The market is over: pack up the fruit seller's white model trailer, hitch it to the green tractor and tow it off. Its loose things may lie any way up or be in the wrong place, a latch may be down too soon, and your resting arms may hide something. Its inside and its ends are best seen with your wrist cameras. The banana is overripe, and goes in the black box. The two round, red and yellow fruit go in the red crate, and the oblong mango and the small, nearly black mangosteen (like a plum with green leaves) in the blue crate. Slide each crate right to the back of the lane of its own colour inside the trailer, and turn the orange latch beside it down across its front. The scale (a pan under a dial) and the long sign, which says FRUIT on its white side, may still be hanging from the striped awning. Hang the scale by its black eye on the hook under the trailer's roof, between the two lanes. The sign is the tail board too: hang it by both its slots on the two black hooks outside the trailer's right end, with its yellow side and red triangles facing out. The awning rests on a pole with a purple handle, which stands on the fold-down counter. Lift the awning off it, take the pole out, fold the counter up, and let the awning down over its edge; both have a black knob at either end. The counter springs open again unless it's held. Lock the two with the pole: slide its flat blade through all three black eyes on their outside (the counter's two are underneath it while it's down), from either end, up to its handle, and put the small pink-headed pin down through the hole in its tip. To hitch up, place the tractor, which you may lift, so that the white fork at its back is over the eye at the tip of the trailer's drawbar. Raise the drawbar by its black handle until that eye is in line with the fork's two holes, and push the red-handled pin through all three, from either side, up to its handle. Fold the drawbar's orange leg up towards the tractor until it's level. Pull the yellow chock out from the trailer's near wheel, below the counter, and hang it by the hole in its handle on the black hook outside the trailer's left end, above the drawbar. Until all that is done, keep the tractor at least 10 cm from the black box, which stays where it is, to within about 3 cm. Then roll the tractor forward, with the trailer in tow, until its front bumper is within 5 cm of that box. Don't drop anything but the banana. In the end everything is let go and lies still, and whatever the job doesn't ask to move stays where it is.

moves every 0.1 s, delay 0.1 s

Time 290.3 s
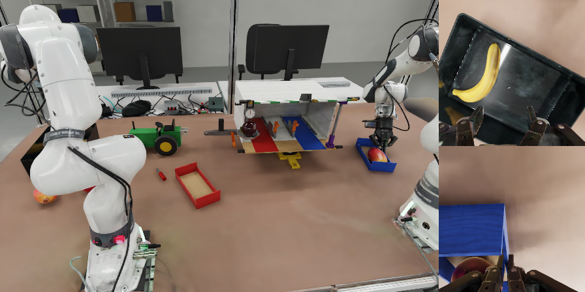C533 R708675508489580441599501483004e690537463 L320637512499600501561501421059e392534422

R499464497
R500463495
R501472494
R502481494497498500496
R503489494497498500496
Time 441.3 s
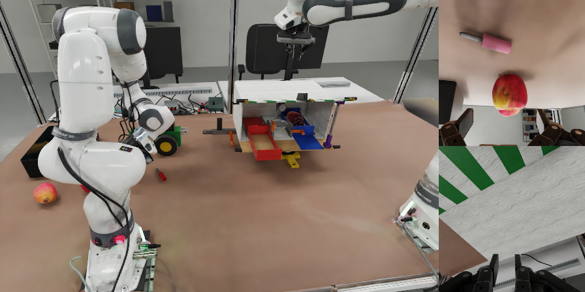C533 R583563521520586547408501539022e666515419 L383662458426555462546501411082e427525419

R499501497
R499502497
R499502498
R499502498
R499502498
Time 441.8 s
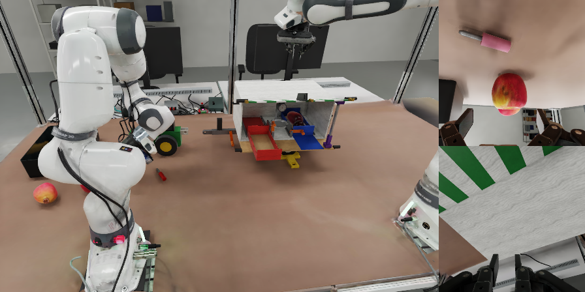C533 R583562521520586547408501538022e666515419 L383662458426555462546501411082e427524419

R499502498
R499502498
R499501498 L505501502
R499501498 L510502504
R499501498 L502507500
R499501498 L494513495
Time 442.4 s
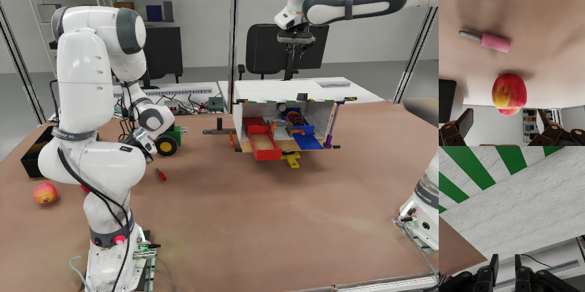C533 R583563521521586547407502538022e666515419 L384662458425555463546501411082e427524419

R499501498 L484519490
R499501498 L476525486
R499501499 L471529484
L470530484
L472529486
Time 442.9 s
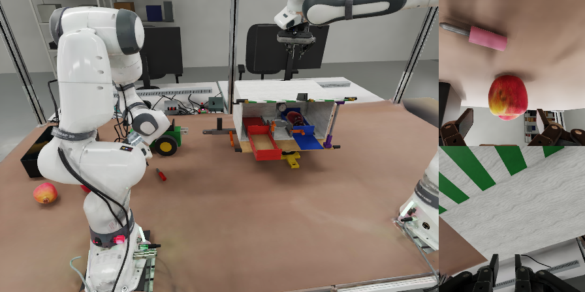C533 R583563521520586546407502538022e666515419 L376667454425555463545502411082e425525420

L475528488
L484521493
L491515497
L496510500
L498508502
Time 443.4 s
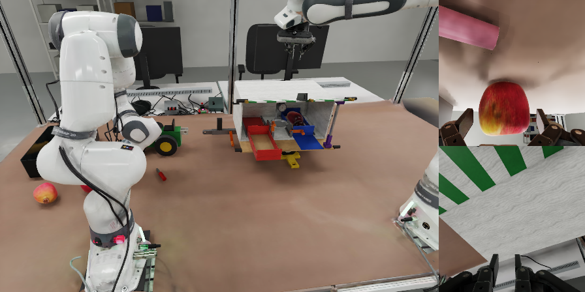C533 R583563521520587546407501538022e666515419 L370672450425555462546501411082e423528424

L498507503
L498507502
L498507502
L498507502
L498507502
L498507502
L498507502
L498506502
L498504503
L498502504
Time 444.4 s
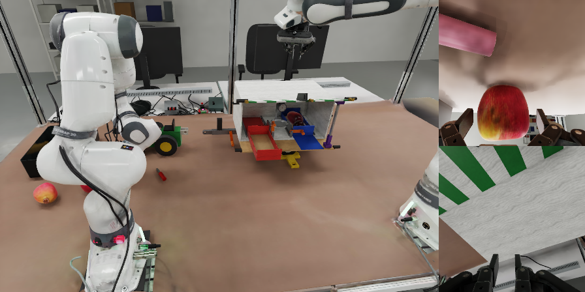C533 R583563521520587546407501538022e666515419 L370673450426555462546501411082e423528425

L499501504
L499501503
hold
hold
hold
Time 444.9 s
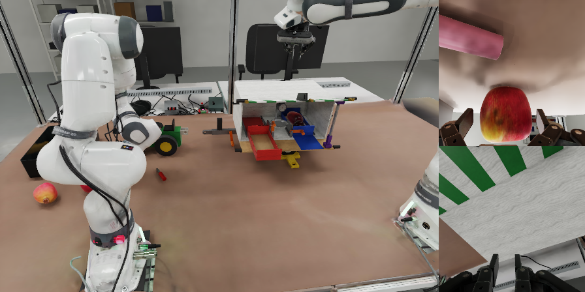C533 R583563521520587546407501538022e666515419 L370674451426555462546501411082e423529425

hold
L500500500500500500460
L500500500500500500460
L500500500500500500460
L500500500500500500460
L500500500500500500460
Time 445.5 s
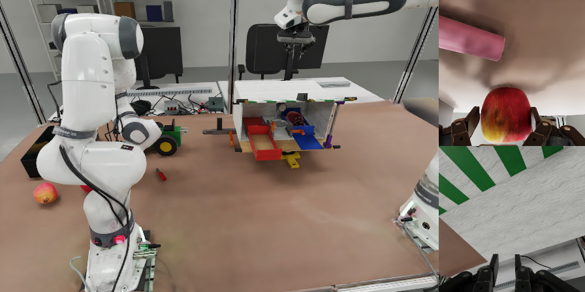C533 R583563521520587546407501538022e666515419 L370674451426555462546501411068e423529425

L500500500500500500460
L500500500500500500460
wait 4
L500489500
L500479499
L500466499
L500455499
L501453497
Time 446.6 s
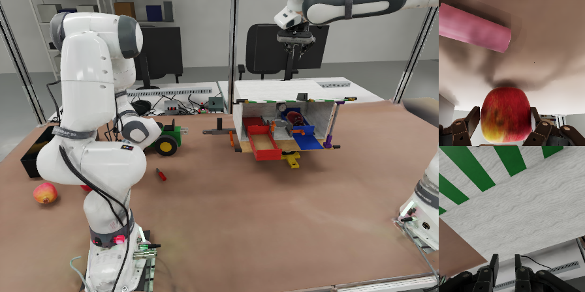C533 R583563521520587546407501538022e666515419 L369670452425554463546503411068e422527423

L504456493
L506468489
L507479486498499498490
L508487486497499498490
L508491487497499498490
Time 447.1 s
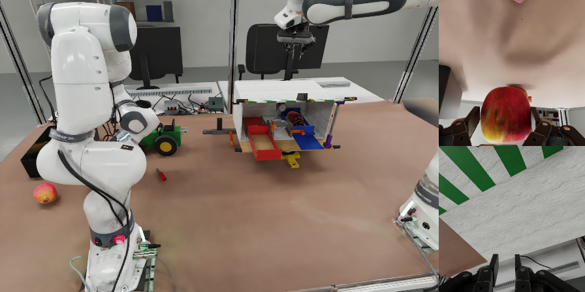C533 R583563521520587546407501538022e666515419 L368661454424555465545505411068e422522416

L507492488497499498490
L507492490497499498490
L507491490497499498490
L507491490497499498490
L507491490497499498490
L507491490497499498490
L507491490497499498490
L507492492
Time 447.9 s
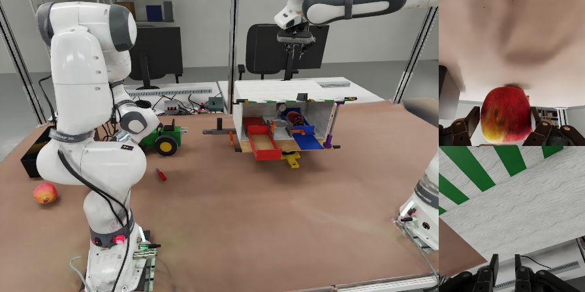C533 R583563521520587546407501538022e666515419 L368661452425554463546503411068e422522415

L506493495
L504495498
L503497499
L502498499
L502499499
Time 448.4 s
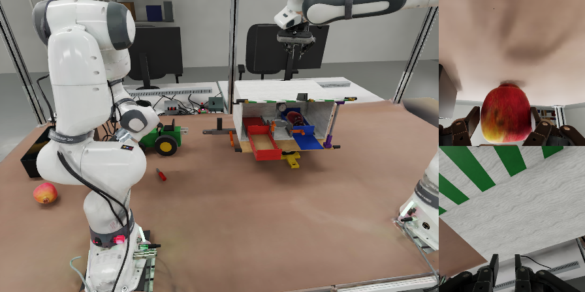C533 R583563521520587546407501538022e666515419 L369659451425555462546502411068e422521413

L502499499
L502499500
L502499500
L502499500
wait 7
L514497503500505500490
L528494506500509500490
L553489512501517500490
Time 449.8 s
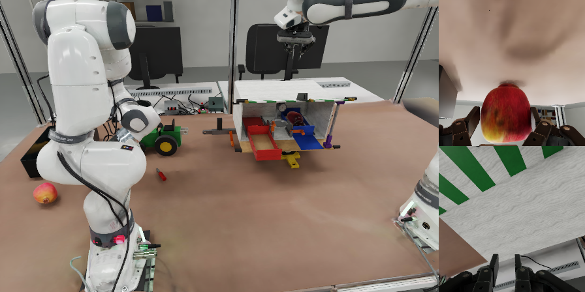C533 R583563521520587546407501538022e666515419 L372659451424555464543501410068e424520411

L571484515501522500490
L584480517502526501490
L589477518502528501490
L589477519502529501490
L588479520502529500490
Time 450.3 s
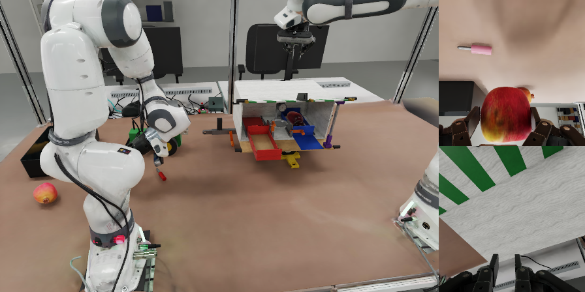C533 R583563521520587546407501538022e666515419 L404652457417555491511501401068e431517402

L587480520501528500490
L587481521500528500490
L588481523500528500490
L591481525500528500490
L593481527500528500490
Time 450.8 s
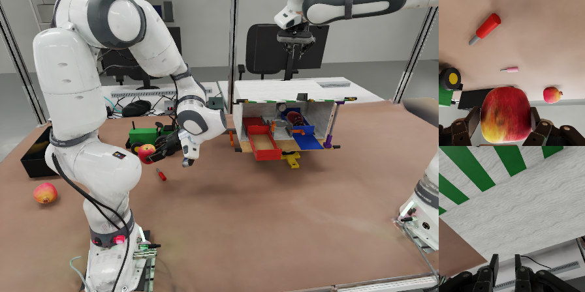C533 R583563521520587546407501538022e666515419 L438644462420555524473502404068e437515394

L594481528501528500490
L595482531501529500490
L596483532501529501490
L597486532501529501490
L599489531500529501490
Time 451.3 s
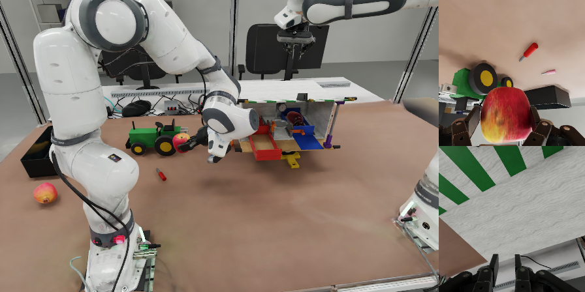C533 R583563521520587546407501538022e666515419 L473634469435555553439503421068e442515391

L601491531500529501490
L603493531500529501490
L604495531499529500490
L605496530499530499490
L606496530499530499490
